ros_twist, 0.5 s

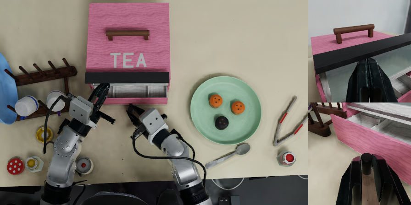R 319 15 38, 68 69 -26, 70 -71 -6, 13. L 357 70 145, 87 -49 4, -49 -87 -2, 0. Camera 93 -53 930, 27 1 -96, 4 -100 0

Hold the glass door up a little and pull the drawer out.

right_twist: {linear: {x: -0.158, y: -0.006, z: 0.000}, angular: {x: 0.00, y: -0.01, z: 0.07}}
right_gripper: {position: 0.000}
left_twist: {linear: {x: -0.022, y: 0.013, z: -0.036}, angular: {x: -0.01, y: 0.00, z: 0.00}}
left_gripper: {position: 0.000}
